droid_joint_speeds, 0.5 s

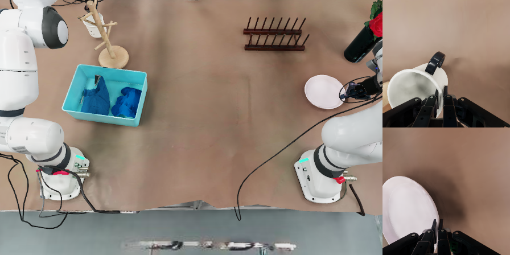R joints -11 6 -25 -153 43 143 -57, 323 -700 42, 12 37 -92, -29 -87 -39, 5. L joints -6 55 2 -59 -2 104 -89, 733 488 99, -15 0 -99, 99 -6 -15, 8. Camera -282 10 1094, 39 0 -92, 1 -100 1

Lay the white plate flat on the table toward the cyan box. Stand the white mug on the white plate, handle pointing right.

[-0.01, -0.01, 0.01, 0.00, -0.01, 0.00, 0.00, 1.00, 0.00, 0.00, 0.00, 0.01, 0.00, 0.00, 0.00, 1.00]
